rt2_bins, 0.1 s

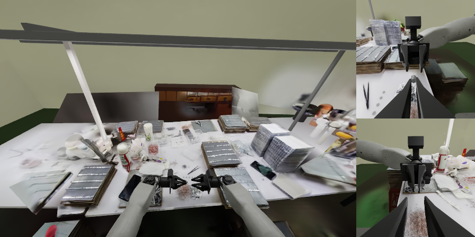R 539 -56 139, 0 100 -1, 100 0 0, 28. L 540 -4 137, 0 -100 -2, -100 0 0, 8. Base. Camera 150 57 828, 86 -2 -52, -1 -100 2

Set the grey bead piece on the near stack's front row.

0 128 128 128 128 128 128 175 128 126 129 127 128 128 245 128 128 128
